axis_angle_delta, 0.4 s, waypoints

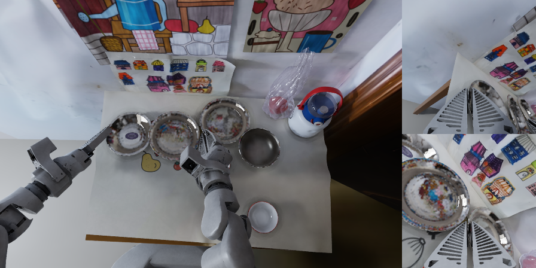R 657 -78 32, 77 14 -62, 58 -58 58, 8. L 653 239 31, 80 -37 -47, 6 -74 67, 8. Base. Camera 413 -87 769, 31 3 -95, 5 -100 -2

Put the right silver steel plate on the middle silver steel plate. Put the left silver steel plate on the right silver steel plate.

right position: 0.1 0.0 0.0; rotation: -0.63 0.42 0.65 0.1; gripper: 0.0
left position: 0.1 0.1 -0.2; rotation: 0.58 0.81 -0.02 0.5; gripper: 0.0
base: 0.0 0.0 0.0
